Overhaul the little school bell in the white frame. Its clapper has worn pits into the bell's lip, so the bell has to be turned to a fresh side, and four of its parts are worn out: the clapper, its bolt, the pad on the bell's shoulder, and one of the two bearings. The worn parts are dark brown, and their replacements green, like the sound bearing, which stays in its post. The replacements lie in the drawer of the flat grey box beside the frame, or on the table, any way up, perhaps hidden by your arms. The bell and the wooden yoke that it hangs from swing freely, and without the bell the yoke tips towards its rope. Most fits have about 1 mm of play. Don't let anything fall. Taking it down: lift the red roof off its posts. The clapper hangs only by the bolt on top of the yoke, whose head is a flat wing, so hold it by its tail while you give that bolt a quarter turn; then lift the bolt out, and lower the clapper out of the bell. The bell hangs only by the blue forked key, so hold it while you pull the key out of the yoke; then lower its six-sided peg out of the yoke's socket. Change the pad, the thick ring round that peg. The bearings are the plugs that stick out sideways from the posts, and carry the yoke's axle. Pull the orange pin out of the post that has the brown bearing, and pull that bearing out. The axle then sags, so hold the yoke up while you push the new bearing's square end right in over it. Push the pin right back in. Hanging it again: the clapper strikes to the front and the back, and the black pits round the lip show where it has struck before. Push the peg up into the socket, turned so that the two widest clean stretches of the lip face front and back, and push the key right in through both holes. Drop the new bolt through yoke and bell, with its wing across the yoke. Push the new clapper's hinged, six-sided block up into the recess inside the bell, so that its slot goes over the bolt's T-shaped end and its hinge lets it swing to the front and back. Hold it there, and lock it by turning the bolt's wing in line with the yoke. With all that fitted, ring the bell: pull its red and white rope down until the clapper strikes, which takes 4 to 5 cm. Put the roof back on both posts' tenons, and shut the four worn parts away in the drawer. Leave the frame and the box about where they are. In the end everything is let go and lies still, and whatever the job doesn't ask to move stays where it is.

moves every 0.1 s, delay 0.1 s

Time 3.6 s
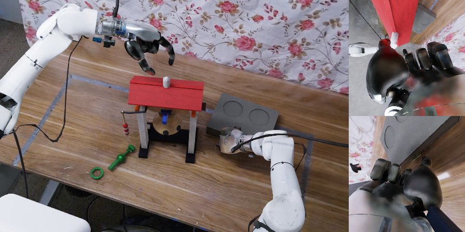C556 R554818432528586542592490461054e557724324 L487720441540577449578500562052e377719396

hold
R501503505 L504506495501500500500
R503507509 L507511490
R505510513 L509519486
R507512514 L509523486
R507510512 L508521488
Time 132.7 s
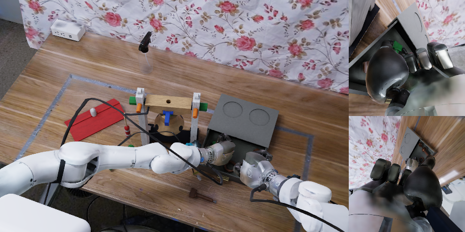C556 R561765379533582547580502440078e562714254 L539823437497556583600498505032e430741372

L499502499
L499502499
L499501499
hold
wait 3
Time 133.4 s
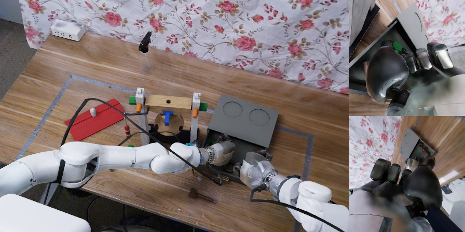C556 R561765379533582547580502440078e562714254 L539823437497556583600498505032e429741372

R490498498502499502460 L500491500
R480496497504497505460 L500481500
R464488495507493509470 L502465501
R454481493509491511489 L505450504502501498490
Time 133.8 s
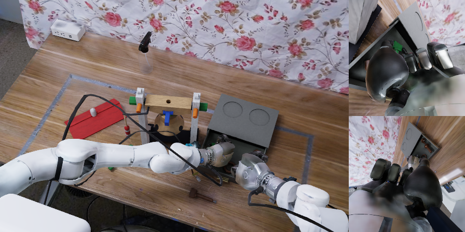C556 R555763378527581551582508443034e561717252 L538821435496557582600500505032e426740375

R451474492508489512495e492520490 L503445493506506495490
R452470492507488512500e495515496 L497446483509511493490
R455465494506488511500 L488449473511515491490
R457464494504487510500 L482446471513516489490
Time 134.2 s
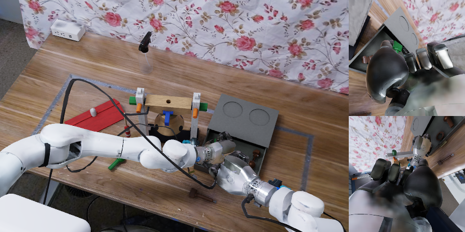C556 R535753375504578562586528458025e559722249 L538804428509551586600495493032e414736385

R459462497503486509500 L476445470513516488490
R460461500503486508500 L473446470512516489490
R460462503501485506500 L471445472512516489490
R460462506500484505500e513473534 L469444473513516488490
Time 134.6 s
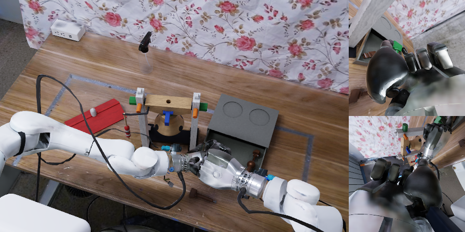C556 R517738373481575563588542477025e561717254 L529786413535533588593484468032e393732392

R460464511499484503500e512460541 L466445476513516487490
R461466513498484501500 L464446478512516488490
R461468518497483498500 L462446482512516488490
R456465523495481497500e518515606 L461444484513516487490
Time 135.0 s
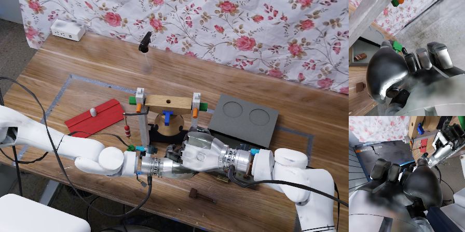C556 R503726376466574557589546494025e566707268 L517766400560511579579478443032e372726392

R445458529494477495500e512509632 L459445487513516487490
R431452535493471493500e504493655 L458446490513516488490
R426454532493469490500e500476651 L457445494514517487490
R425458527494469486500e495459642 L456445496515517487490e468488483
